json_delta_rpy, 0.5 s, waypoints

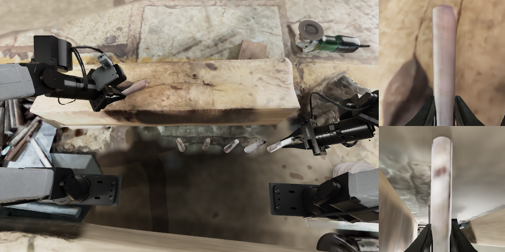R 161 -285 -39, -11 66 -74, -99 -15 1, 17. L 284 239 23, 29 -49 -82, -85 -53 2, 18. Camera 47 2 533, 27 3 -96, 4 -100 -2

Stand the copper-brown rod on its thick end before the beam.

{"right": {"position": {"x": 2.1, "y": -1.9, "z": -4.0}, "rotation": {"roll": -0.9, "pitch": -0.5, "yaw": 0.0}, "grip": 0.47}, "left": {"position": {"x": -19.1, "y": -20.9, "z": 60.0}, "rotation": {"roll": 10.7, "pitch": -6.8, "yaw": -10.0}, "grip": 0.00}}
